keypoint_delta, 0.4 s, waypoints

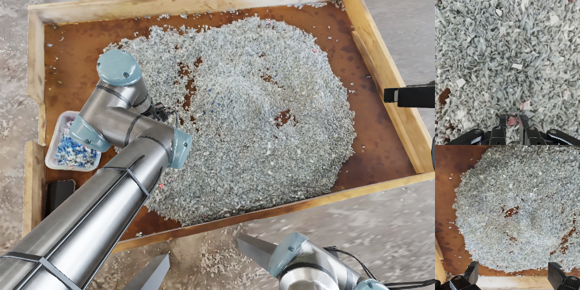R 352 306 204, -10 87 49, -98 0 -20, 88. L -157 693 277, 0 100 0, -77 0 -63, 20. Camera 730, 8 95 31, 100 -9 0

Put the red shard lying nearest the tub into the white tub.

L500505499497500497504500503
